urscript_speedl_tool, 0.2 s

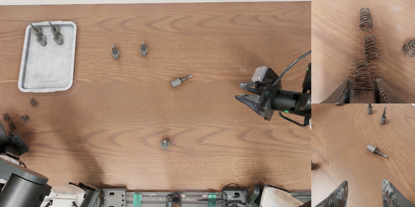R 225 678 260, -77 50 40, 48 3 88, 36. L -508 865 170, -35 72 59, 86 0 51, 18. Camera 888, -2 95 32, 100 2 0

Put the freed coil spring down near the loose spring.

speedl(in_tool([0.002, 0.000, -0.002, 0.00, 0.00, 0.00]), a=5) # right
rq_move(160) # right
speedl(in_tool([0.000, 0.000, 0.000, 0.00, 0.00, 0.00]), a=5) # left
rq_move(245) # left
